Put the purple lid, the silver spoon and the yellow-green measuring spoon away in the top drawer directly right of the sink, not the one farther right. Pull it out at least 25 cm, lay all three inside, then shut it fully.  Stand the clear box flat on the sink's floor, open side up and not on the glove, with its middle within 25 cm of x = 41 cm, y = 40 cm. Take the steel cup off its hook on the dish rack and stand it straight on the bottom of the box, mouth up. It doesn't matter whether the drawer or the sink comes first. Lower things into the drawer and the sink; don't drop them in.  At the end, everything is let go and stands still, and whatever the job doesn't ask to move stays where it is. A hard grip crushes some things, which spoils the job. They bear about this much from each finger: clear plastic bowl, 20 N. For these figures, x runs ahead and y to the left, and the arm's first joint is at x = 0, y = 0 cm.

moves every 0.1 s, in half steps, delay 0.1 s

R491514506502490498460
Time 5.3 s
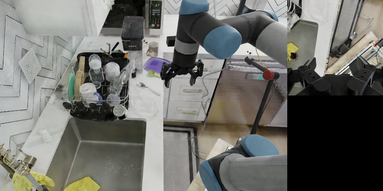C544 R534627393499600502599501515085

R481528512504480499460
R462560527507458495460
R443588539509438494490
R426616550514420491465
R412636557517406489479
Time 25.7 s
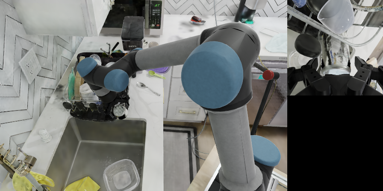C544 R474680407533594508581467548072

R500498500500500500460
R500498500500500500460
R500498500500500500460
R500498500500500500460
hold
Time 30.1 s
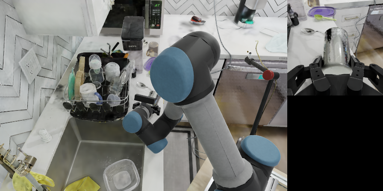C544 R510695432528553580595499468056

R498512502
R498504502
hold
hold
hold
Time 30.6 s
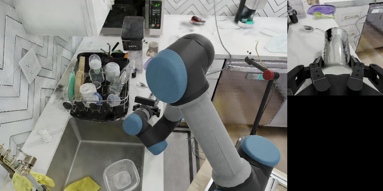C544 R510697432528552581595500467056

hold
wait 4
R500500500498500500529
R500500500498500500529
R500500500498500500529
R500498500500500500529
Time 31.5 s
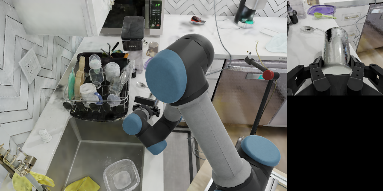C544 R510697432528552580595500467058

R501498504491500504525
R503496507484500507511
R504496511463500513500
R507496516445502519500
R510496519427502525500
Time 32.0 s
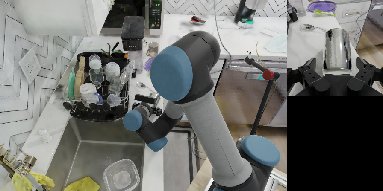C544 R509697433526559577595500468085

R512494521414502529500
R514494519407502533500
R512492521403502535500
R510490519400502536500
R510490519400502536500
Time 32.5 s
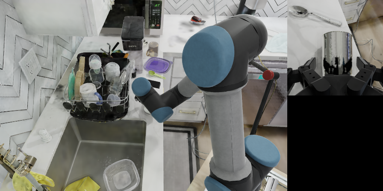C544 R511697436516589543595499467085

R508490518400502538500
R508490518400502538500
R507492516400502538500
R507494516400502538500
R505498513402502537500
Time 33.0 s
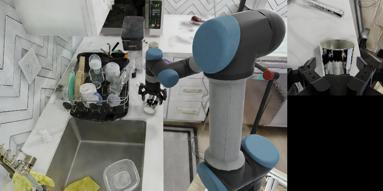C544 R512697438498600492595499467085

R505500513405502535500
R505502513414502531500
R504502511422502529500
R504504511438500524500
R504504509451500518500
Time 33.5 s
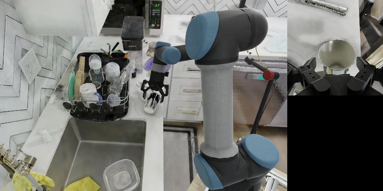C544 R512697440481581444595499467085

R503504507469500512500
R503504505480500508500
R503506503489500504500
R503506503
R502506502
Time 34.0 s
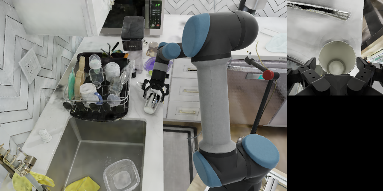C544 R512696440477571434595500468085

R502506502
R502506502
R502504502
hold
hold
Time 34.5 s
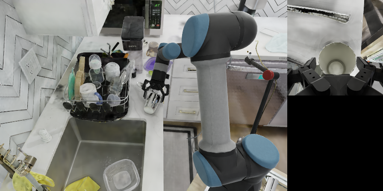C544 R513697441477571433595500468085

hold
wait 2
R500498498502500500460
R500498498502500500460
R500498498500500500460
hold
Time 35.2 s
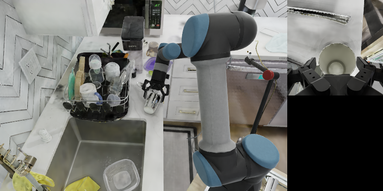C544 R513697441477571433595500467079

R500498498500500500460
R500498498500500500460
R500498500500500500460
R500498500500500500460
hold
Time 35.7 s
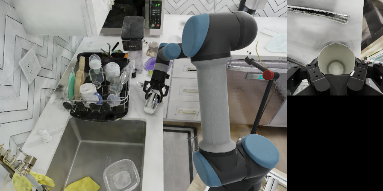C544 R513697441477571433595500467062

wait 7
R498482498502500498490
R499462494505500497490
R498420481513502495490
R497384467520502492490
R490368432534502485490
R483364404545502481490
R476390364559504474490
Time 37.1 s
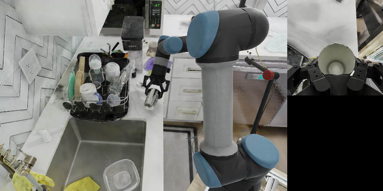C544 R512682436480579442594499467062

R470420334570504468490
R465450311579506466490
R461472298583506464490
R458486293586506463490
R457492290588506463490
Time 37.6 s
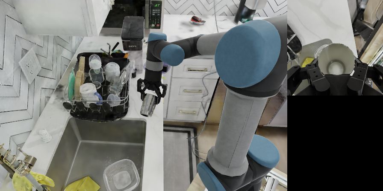C544 R507672413494596472593496464062

R446498294589506464490
R432500300594506463490
R404508318596506463490
R380514335596506463490
R360536362591504464490
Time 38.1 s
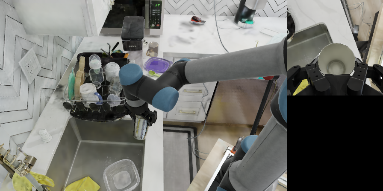C544 R498672384515597518591493459062

R347554384587504467490
R361594411571502472490
R382628430558500478490
R418666452538500486490
R447694468524500491490
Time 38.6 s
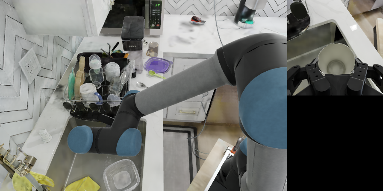C544 R476684367532577556589496454062

R471712482513500495490
R486722489507500497490
R495722493
R501720496
R503700497
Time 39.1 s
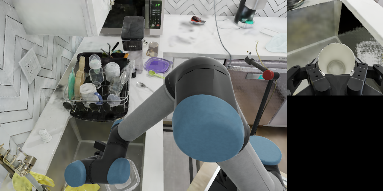C544 R472712365533573560589497454062

R505682497
R505646497
R503616497
R503588497
R503568497
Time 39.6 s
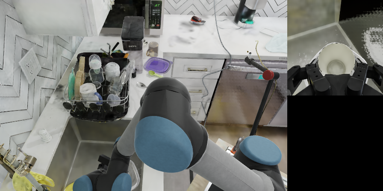C544 R473738365533573560589497454062

R503548497
R503532497
R501520496
R501512496
R501508496
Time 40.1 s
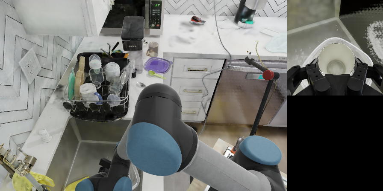C544 R473743365533573560589497454062

R501506496
R500504498
hold
hold
hold
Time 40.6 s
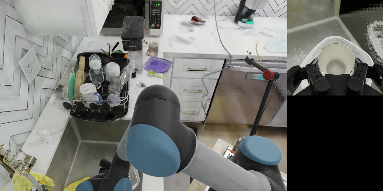C544 R473744365533573560589497454062

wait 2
R500498500500500500522
R500498500500500500522
R500498500500500500522
R500498500500500500522
R498478498500500500519
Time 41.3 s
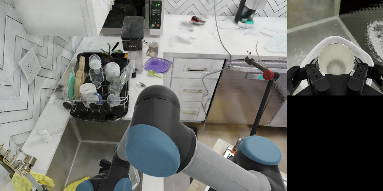C544 R473744365533573560589497454080

R497460495500500500505
R494414491
R493376484
R497336483497498503500
R502310482497496505500
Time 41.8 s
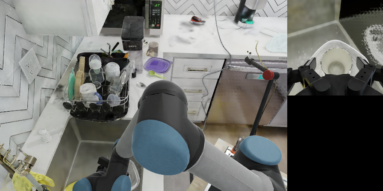C544 R472733364533573560589497454084

R514294484494492509500
R523286488491488512500
R540288502488486516500
R556292514486484519500
R585320545483482521500
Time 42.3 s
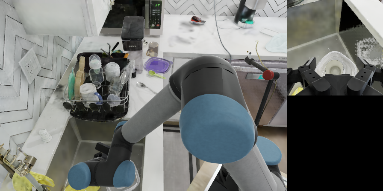C544 R473705362527576559591500458084

R608346570483482523500
R630390599485482521500
R647426619485482521500
R658454634485484521500
R663472639488484520500
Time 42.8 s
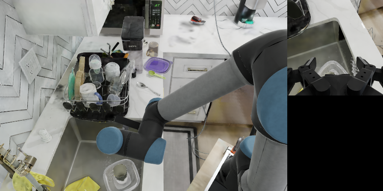C544 R489684374513583554594507466084

R666482644488484520500
R668486644488484520500
R668488644488484520500
R668490644488484520500
R665492647488484520500
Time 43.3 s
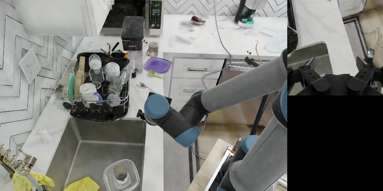C544 R514680396500588547595515473084

R662496651490484520500
R655504656489484522500
R650510661489484522500
R640520669489484522500
R633528673487484522500
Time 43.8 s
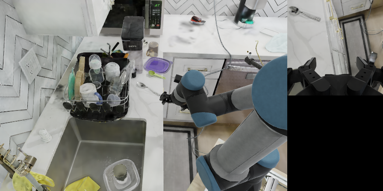C544 R537681419487591540595523479084

R621540681487484522500
R610550687487484522500
R596562692487484522500
R584572694487484522500
R569586695487484522500
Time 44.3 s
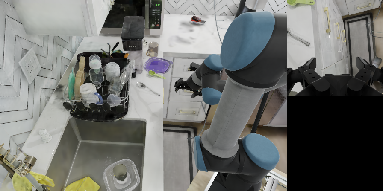C544 R555687449472591531593533486084

R557598692487484522500
R533618681485482521500
R511636670485482521500
R478656644485482521500
R448670620485484521500
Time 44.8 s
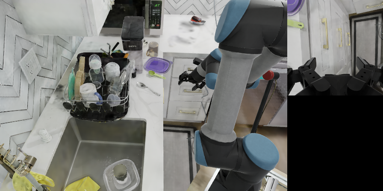C544 R561701474461589523591541491084

R427678595486484519500
R410680575486486519500
R411666555491488514500
R414652539494492511500
R429624526496496507500
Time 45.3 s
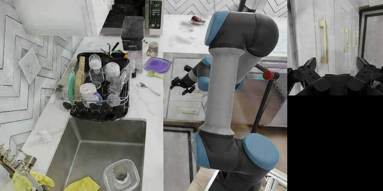C544 R550729490451586513586550495084

R443598517
R461566508
R476542505
R485524501
R492512500
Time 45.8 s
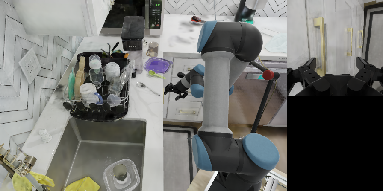C544 R543740492449585512586552495084

R496508499
R496504499
R498504500
hold
hold
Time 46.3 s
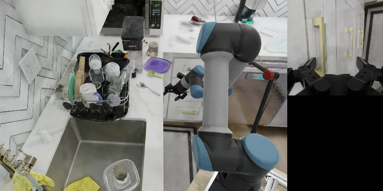C544 R543741492449585512585552495084

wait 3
R498506502
R494514501
R489520502
R487526503
R487528503
R487530503
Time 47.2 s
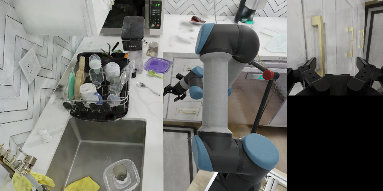C544 R541744492449585512585552495084

R487530503
R487530503
R489524502
R493516503
R506510501
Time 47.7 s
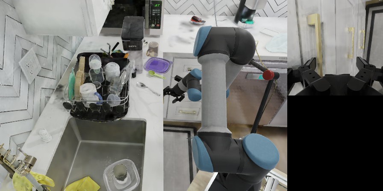C544 R539747493449585512585552495084

R518506500
R531504498
R543502499
R566502496
R591502495
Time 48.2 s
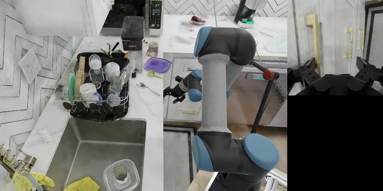C544 R542748493449585512585552496084

R614500492
R633500491
R639500491
R641498489
R624498492
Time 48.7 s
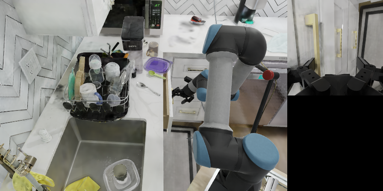C544 R557749492448585512585552496085

R606498492
R582480491
R563464491
R543422491498498491500
R530388494495498485500
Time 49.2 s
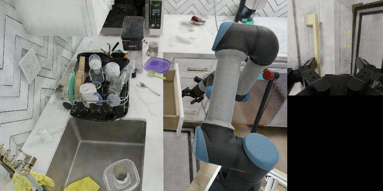C544 R571747491449585511585552495084

R511350494493498476500
R497322495490496469500
R466324487489496465500
R441334477487496463500
R421366467489496465500
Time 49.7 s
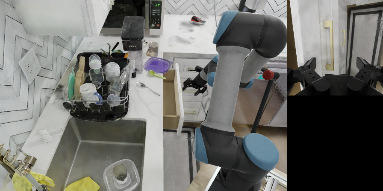C544 R572727491459591507591541495084

R409396458490496469500
R416424462493498476500
R427446466494498480500
R450466475497498487500
R469478483498500491500
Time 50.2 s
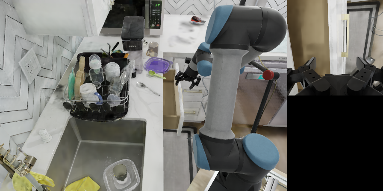C544 R560712486473596502596527495084

R484486488
R493492492
R497494495
R499494496
R501496496
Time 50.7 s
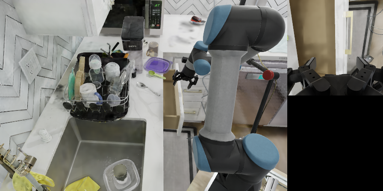C544 R557710484476597501597524495084

R500496498
hold
hold
hold
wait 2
R500514500500500498460
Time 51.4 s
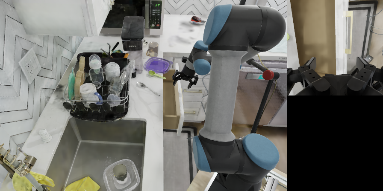C544 R557710484476597501597524495084

R502526500501500496460
R502538500499500494460
R502548498499500494490
R502554498500498492463
R502558498500498492477
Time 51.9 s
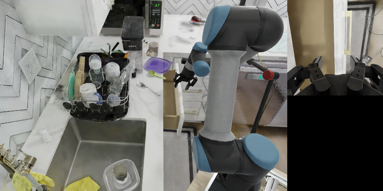C544 R558713484478598502597522495045

R502558498498500491490
R502558498498500491491
R513546497498500491500
R523532499500500492500
R535520499500500492500
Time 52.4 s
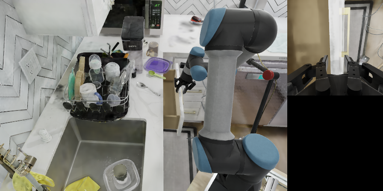C544 R559721484483599501598517495035

R543512499500500490500
R568510496498500481500
R593508495498500473500
R624506494497500465500
R647504492497500456500
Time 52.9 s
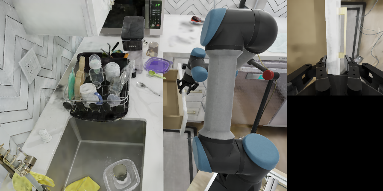C544 R567722484492600501600508495036

R657502490497500454500
R661502491498500453500
R641500493497502458500
R618500492497502465500
R583502495499502475500
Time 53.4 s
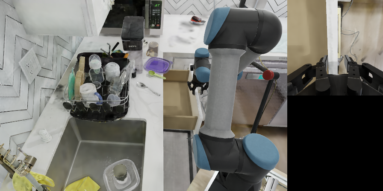C544 R587722483512599500599488495035

R552504497499500485500
R531504496500500492500
R517506497
R511506498
R507506497
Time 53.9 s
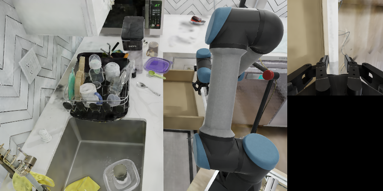C544 R594721482520598500598480495035

R507506497
R504506499
R502504498
hold
hold
